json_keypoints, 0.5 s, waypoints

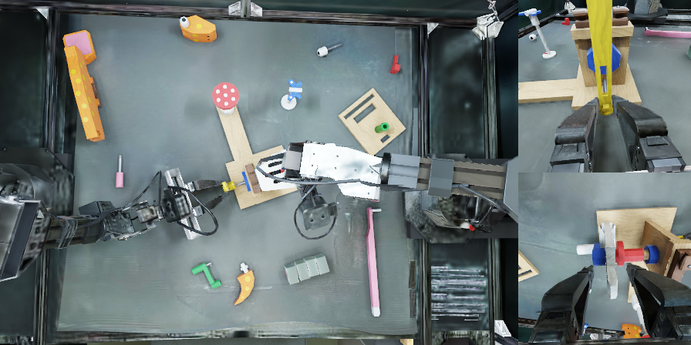R 61 -94 109, 1 0 -100, -31 95 0, 40. L 17 40 41, 33 -91 -26, -94 -34 -2, 15. Camera 10 10 846, 5 -6 -100, 1 -100 6
{"right": {"points": [60.4, -94.0, 229.3, 70.3, -122.2, 109.3, 51.7, -65.5, 109.2]}, "left": {"points": [-22.2, 148.8, 72.8, 0.8, 34.1, 41.1, 33.7, 45.8, 41.7]}}

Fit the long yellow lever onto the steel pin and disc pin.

{"right": {"points": [60.6, -93.9, 229.0, 64.2, -103.0, 109.0, 58.1, -83.9, 109.0]}, "left": {"points": [-21.7, 142.8, 74.2, 8.2, 30.3, 43.3, 27.1, 37.0, 43.6]}}
